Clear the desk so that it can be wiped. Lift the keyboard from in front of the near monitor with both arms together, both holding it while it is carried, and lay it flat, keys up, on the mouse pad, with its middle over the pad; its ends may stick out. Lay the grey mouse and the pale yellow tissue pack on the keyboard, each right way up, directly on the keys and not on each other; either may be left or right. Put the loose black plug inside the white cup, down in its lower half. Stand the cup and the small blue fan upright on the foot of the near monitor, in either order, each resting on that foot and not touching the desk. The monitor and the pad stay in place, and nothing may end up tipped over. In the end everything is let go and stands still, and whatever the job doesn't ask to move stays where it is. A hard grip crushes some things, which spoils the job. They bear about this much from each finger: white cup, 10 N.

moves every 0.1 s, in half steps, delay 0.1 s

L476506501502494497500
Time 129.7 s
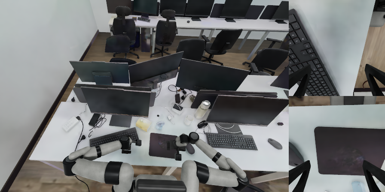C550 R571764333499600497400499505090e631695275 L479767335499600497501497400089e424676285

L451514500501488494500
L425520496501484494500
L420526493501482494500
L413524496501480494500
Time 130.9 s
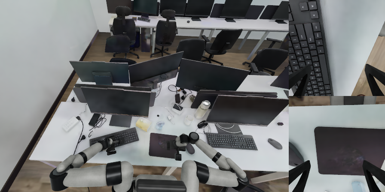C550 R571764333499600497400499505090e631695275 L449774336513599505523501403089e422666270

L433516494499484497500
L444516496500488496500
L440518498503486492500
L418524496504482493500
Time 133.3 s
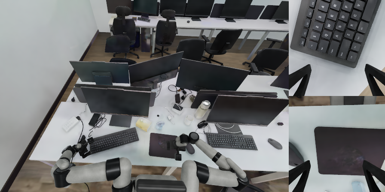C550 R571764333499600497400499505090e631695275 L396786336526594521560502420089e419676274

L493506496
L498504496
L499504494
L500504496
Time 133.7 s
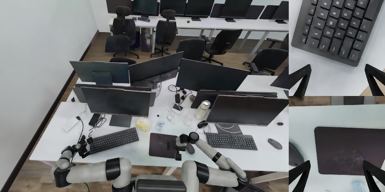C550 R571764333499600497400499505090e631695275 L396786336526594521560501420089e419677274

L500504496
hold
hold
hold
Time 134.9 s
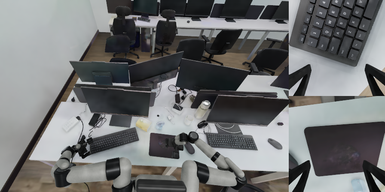C550 R564765337486599495403487521090e629699278 L396787336526594521561501420089e419677274

R414488559490540539500e478534531
R408486568489546540500e476536535
R403488569485548540500e470538540
R399488572483548539500e463536545
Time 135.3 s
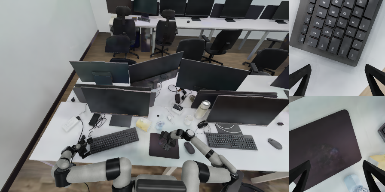C550 R547764349459591495421467552090e624706284 L396787336526594521561501420089e419677274

R399490576481548535500e457532551
R398494573478548531500e452530555
R398502569477546526500e445526558
R399510560476544520500e440520559
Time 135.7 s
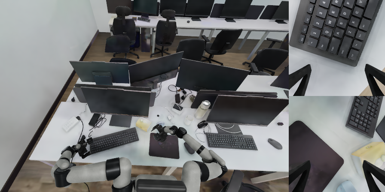C550 R529766363440580499452465580090e615712294 L396787336526594521561501420089e419677274

R403518550474542512500e437512560
R410524538475538503500e433506559
R415528527476534497500e430502556
R421534517479532492500e430496553
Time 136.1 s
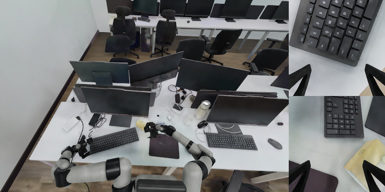C550 R512773370438578501479482596090e603714305 L396787336526594521561501420089e419677274

R432536507482528487500e430492548
R444534499484522481500e431488542
R457530494488520478500e435484537
R465526492490518478500e441482531
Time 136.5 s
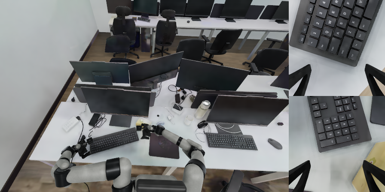C550 R503782370449586501495496600090e590713313 L396787336526594521561501420089e419677274

R476524490493514477500e446484526
R484518492497510479500e454484521
R490512494499508483500e462486516
R493506496500506486500e472488511
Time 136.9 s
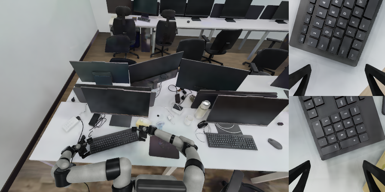C550 R500786368461592500503501600090e582710317 L396787336526594521561501420089e419677274

R496502500501504491500e481492507
R497498501e493496503
hold
hold
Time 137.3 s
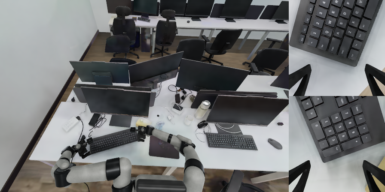C550 R499787367465594501505501600090e579709318 L396787336526594521561501420089e419677274

hold
hold
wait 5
R501504498 L498504499
R501508498 L499508497
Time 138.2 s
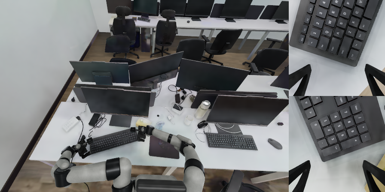C550 R499787367466594501505501600090e579709318 L396787336526594521561501420089e419677274

R499512497 L500510496
R499512497 L502508497
R498512496 L499508497
R494512494 L498510496
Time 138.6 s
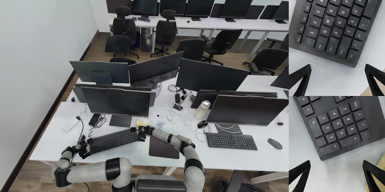C550 R500788368467594502506500600090e579709318 L396788335527594520560500420089e419678275

R493514493 L498512496
R493512496 L498510499
R493512496 L498508499
R493512496 L498508499
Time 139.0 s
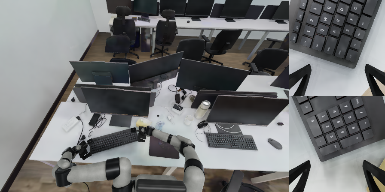C550 R501790368467594502506500600090e579710318 L397790335528594520561499420089e419679275

R493514493 L497510498
R493512493 L498510499
R493512493499496502500 L498510499502498501500
R493512496 L498508499
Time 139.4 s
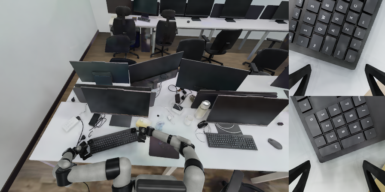C550 R501792367467594502506500600090e578711318 L397792334528594521561499421089e419680275

R493512493 L497510498
R493512493 L498508499
R492512490 L498510499
R494512491 L498510499
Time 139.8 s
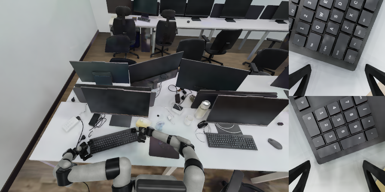C550 R501793368467594502505500600090e578712317 L397793334528594521561499421089e419681275

R494514491 L497510498
R494512494 L498508499
R493512493 L497508501
R490512494 L497508501
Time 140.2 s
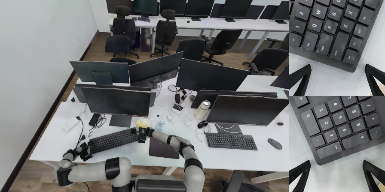C550 R501795367467594501505500600090e578712317 L397795333528594521561499421089e419682276

R500500500500500500500 L500500500500500500500
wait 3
R496504495
R496506495
R496508495499498502500
R493510493
R492512490
R500500500500500500500
hold
R501500498
R501498498
hold
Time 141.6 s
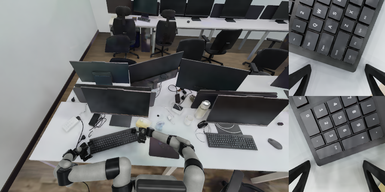C550 R501795367467594501505500600090e578712317 L397795333528594521561500421089e419682276

hold
R503502499
hold
R503498499 L500496500
R503492499 L500492500
R494492499 L504494505
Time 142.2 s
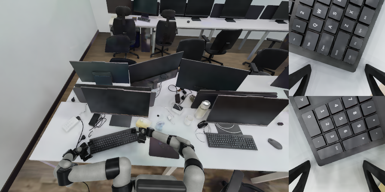C550 R501795367467594501505500600090e578712317 L397795333528594521561500421089e419682276

R484494499499498502500 L508494510502500501500
R477496500 L509496512
R478496498 L507496511
R478496498 L505498510
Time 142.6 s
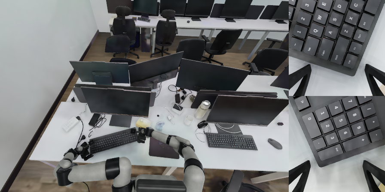C550 R499794367467594501505500600090e577712317 L398794334527594521562499421089e419681276

R479498499 L509498512
R478496501 L512498515
R481496500 L510498514
R485496498 L513498510
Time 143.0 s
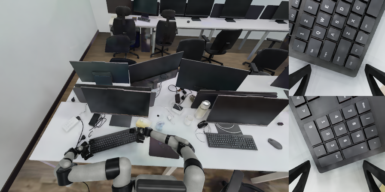C550 R497794367467594502504500600090e575712318 L398794335527594521562500422089e419681276

R484496495 L512498507
R483494494 L512498507
R481494493 L516498508
R478494494 L518498509
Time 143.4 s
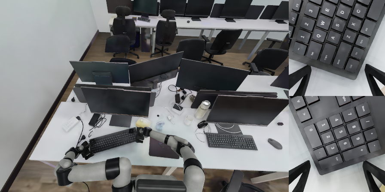C550 R496794367467594502505500600090e574712318 L399794336526594521563500422089e419681276

R478494494 L518498509
R476492492500496504500 L523498509
R473490490500496504500 L524498510
R470490491499496506500 L528498512
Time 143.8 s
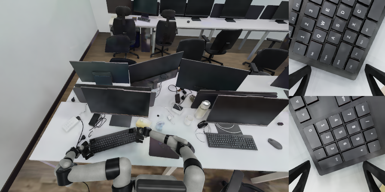C550 R496794367468595502505500600090e573712318 L399794335524595520564500423089e419680275

R467488489499496506500 L531498515504504498500
R465488488499496506500 L533496516505504496500
R463488487499496506500 L534496517503506495500
R463488487499496506495 L532496517504506493495
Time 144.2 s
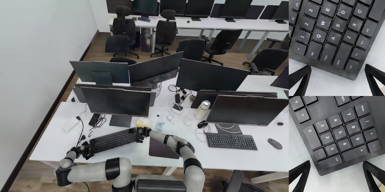C550 R496794367469595502506500600090e573712318 L399794335523595520564501424089e419680275

R463488487499496506495 L532498517504506493495
R463488487499494506495 L532498517504506493495
R462486486497494508495 L532498517504506493495
R462486486497494508495 L533498516504506493495
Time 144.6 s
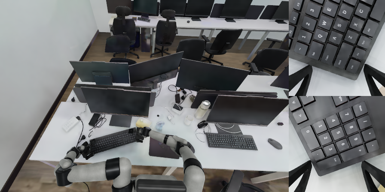C550 R496794368470595503507499600085e573712318 L399794335522595520565501424084e419680275

R462486486497494508495 L533500516504508493495
R462486486497494508508 L532498517504508493495
R462486486497494508500 L533498518504506493495
R462486486499494509500 L534498517504506493508
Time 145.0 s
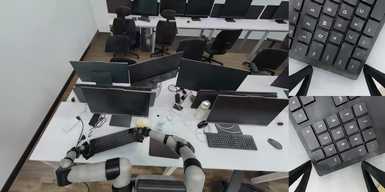C550 R497794368470595503507499600085e573712318 L399794335522595520565501424084e419680275

R462486486499494509500 L533498518504506493500
R462486486497494508500 L533498518504508493500
R462486486497494508500 L532498517504508493500
R462486486499494509500 L533500518505506492500
R462486486499494509500 L534500517505506492500
R462486486497494508500 L534500517504508493500
R462486486497494508500 L532498517504508493500
R457486485499494509500 L536498518505508492500
R456484484498492511500 L540498520506508490500
R452482482498492511500 L543498522506508490500
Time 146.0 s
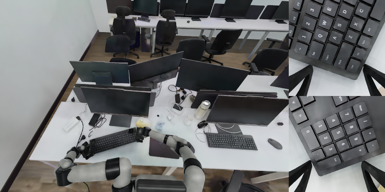C550 R496794368470595503507499600085e572712318 L399794335522595520564501423083e419679275

R449482483498492511500 L543498522506508490500
R446482481497492512500 L546500524506508490500
R442480480497492512500 L550498526507510488500
R440480479497490512500 L552498525507510488500
R441480478497490512500 L552498525507510488500
R441480478497490512500 L552498525507510488500
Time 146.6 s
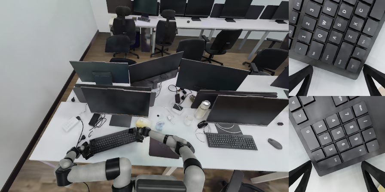C550 R496794368470595503507499600084e572712318 L399794335522595520564501423083e419679275

R441478478497490512500 L551498527507510488500
R441478478496490514500 L551498527507510488500
R441478478496490514500 L551498527507510488500
R442480476497490512500 L553500528507510488500
R442480476497490512500 L551500527507510488500
R442480476496490514500 L551498527507510488500
R442470469498490515500 L553494517507510488500
R441462459498490515500 L555488506506510487500
R442458453498490515500 L556482501505510489500
R446462457496490514500 L557480510507508488500
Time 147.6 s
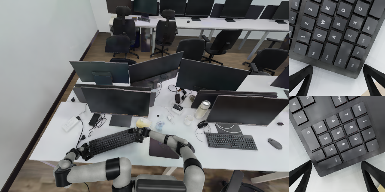C550 R495792365469595503506499600084e574712318 L399793330522596518564500423083e419677273

R453462459496490514500 L562478517510508487500
R458460458497492512500 L566480515510508487500
R460460454497492512500 L567478513508510486500
R460462459497490512500 L567480513508510486500
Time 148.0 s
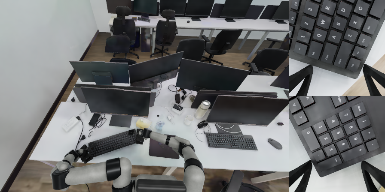C550 R497789361468595502507500600084e578712317 L400790326521596518564500423083e420673271

R465466462499490513500 L574484518508510486500
R472470462500490512500 L581488522511510486500
R478474463497492512500 L582490523509510485500
R478476463495492511500 L583490521508510486500
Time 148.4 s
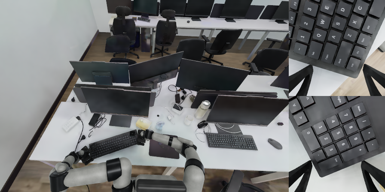C550 R500787359468595503507499600084e582712316 L404788323522596518564500423083e420670269

R477474462497492512500 L583490521508508486500
R470474465497492512500 L578490522508510486500
R472476466497490512500 L576492521508510486500
R474478465497490512500 L581492522507510488500
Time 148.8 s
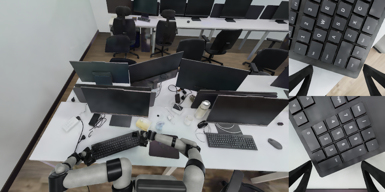C550 R505787356468595503508499600084e588711314 L409788321522596519564500423083e421667267

R478478463497490512500 L584494519507510488500
R477478465497492512500 L583492521508510486500
R475478464499492513500 L582490520508510486500
R474478465497490512500 L580490519508510486500
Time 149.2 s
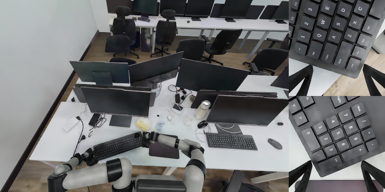C550 R511786354469595504509498600084e593710312 L414787320522596518564500423083e421666266

R477480465496490514500 L583492518508510486500
R477480465496490514500 L583492518507510488500
R475478464496490514500 L583490518507510488500
R474480465496490514500 L581488517508510486500
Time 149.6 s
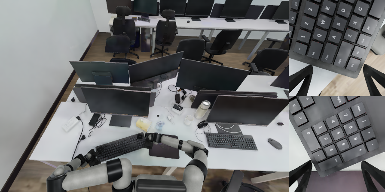C550 R517786351469595504509499600084e598708310 L420787318522596518563500423083e422665265

R474480465498490515500 L581490517508510486500
R474478465499490513500 L580490519507510488500
R474478465497492512500 L582490520507510488500
R474480465496492514500 L582488520508510486500
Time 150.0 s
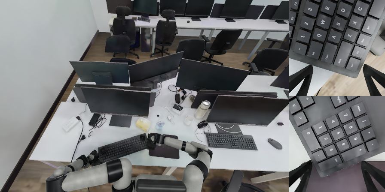C550 R522786349469595504510499600084e603706307 L425787316522596518563500422083e422664264

R477480469496490514500 L584488519508510486500
R478482467496490514500 L586490518508510486500
R478480467496490514500 L584490517508508486500
R473480467496490514500 L581488517508508486500
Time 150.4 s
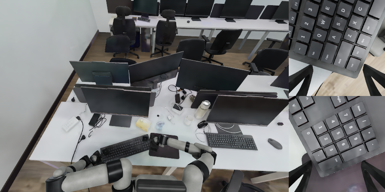C550 R528786347469595504510499599084e607704304 L430787314522596518563500422083e422663263

R474480470496490514500 L582486520508510486500
R476480471498490515500 L583486521508510486500
R477480472498490515500 L585488522508510486500
R478482470496490514500 L586488520506508487500
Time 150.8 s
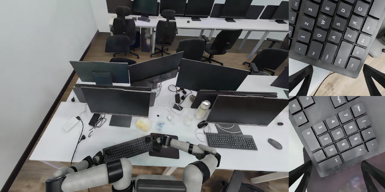C550 R533786346469595505511499599084e611702301 L436787313523596518562500422083e422663263

R477482472497490512500 L586488520506508487500
R475484473497490512500 L584488524508510486500
R475484475496490514500 L584488524509510485500
R477482476496490514500 L586488525508508486500
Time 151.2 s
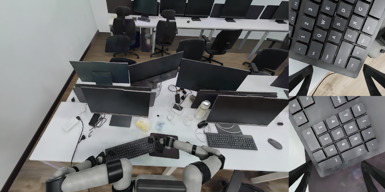C550 R538786345469595505511498599084e614699298 L440787313522596518562500421083e422663263

R481484477497490512500 L590488525507508485500
R481484477497490512500 L591488524507510485500
R479484477496490514500 L588486524508508484500
R477484476494490513500 L585486522508508484500
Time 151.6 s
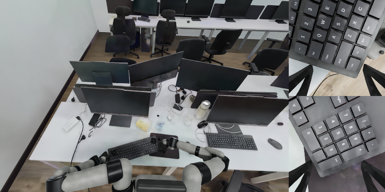C550 R543786344469595505512498599084e617696296 L446787313522596517561500421083e422664263

R475484480494490513500 L586486525507508485500
R476484482497490512500 L587486526507508485500
R479486485497490512500 L591486528507508485500
R480486483497490512500 L592486526508506484500
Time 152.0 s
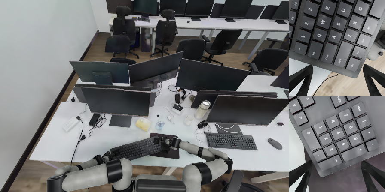C550 R550786344469595505513499599084e619693293 L451787314522596517560500420083e422666265

R480486483496490514500 L592484526508506484500
R476486482496490514500 L587484523508508484500
R475488487497490512500 L588484524507508485500
R475488491497488512500 L587484526507508485500
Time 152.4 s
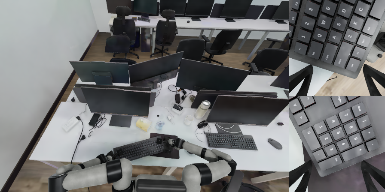C550 R555786344469595505513499599084e621691290 L456787315522596518560501420083e421668267

R479488492497490512500 L593484529506508483500
R480486495497490512500 L593482532508508484500
R479486496497490512500 L590480533508508484500
R473486495497490512500 L586480528508506484500
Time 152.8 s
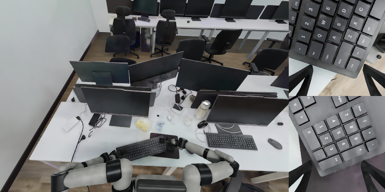C550 R561786345469595505513499599084e622689288 L462788316522596517560500420083e421671269

R470486495498490515500 L585480529508506484500
R472486497498490515500 L587480530507506485500
R478488498497490512500 L590480533508508484500
R478490498497490512500 L590480530508508484500e508518533
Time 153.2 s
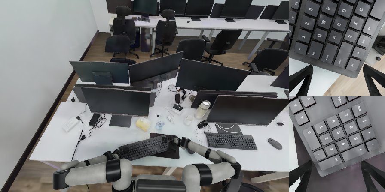C550 R566786347469595505514499599084e623687287 L467788319522596517560501420083e421674272

R475488499497490512500 L587480530507508485500e509516534
R469488497499490513500 L579480535507508485500
R469488497499488513500 L579478540509506485500
R468490494496488514500 L580482531507506485500
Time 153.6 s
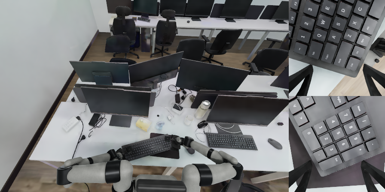C550 R572786349470595506514498599084e624686285 L473788321523596517559500420083e422677276

R470492495496490514500 L581482529507506485500
R471492498496490514500 L581482529507506485500
R470492495496488514500 L580484526507506485500
R466494493496488514500 L578484522506506487500
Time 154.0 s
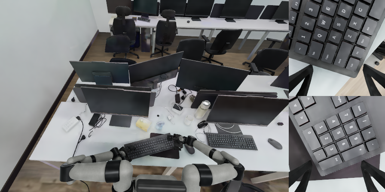C550 R578786351470595506515498599084e624685285 L479787323523596517559501419083e423680279

R466496493496490514500 L578484522504506486500
R467496496496490514500 L579484525504506486500
R470496495496488514500 L580484526507506485500
R470496495496488514500 L580484523507506485500
